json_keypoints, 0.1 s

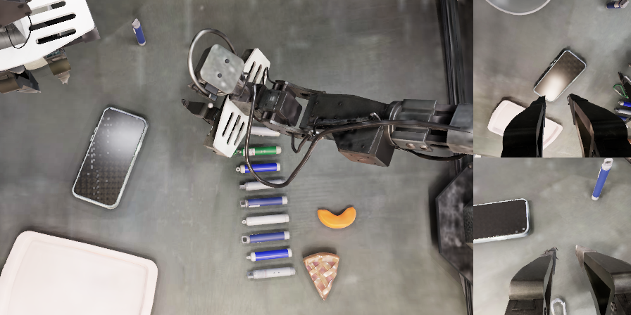R 196 21 57, 29 73 -62, 92 -39 -2, 19. L 167 183 201, 0 2 -100, 37 -93 -1, 25. Camera -3 1 701, 16 -7 -98, 0 -100 7
{"right": {"points": [161.3, -67.0, 131.0, 178.2, 28.3, 57.5, 213.9, 13.5, 56.6]}, "left": {"points": [166.6, 180.6, 321.0, 175.5, 161.9, 200.7, 158.7, 203.5, 201.4]}}

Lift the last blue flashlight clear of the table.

{"right": {"points": [193.3, -54.4, 116.4, 219.6, 47.6, 55.8, 254.2, 31.4, 55.6]}, "left": {"points": [166.5, 180.5, 321.1, 175.6, 161.2, 200.8, 158.4, 203.9, 201.4]}}
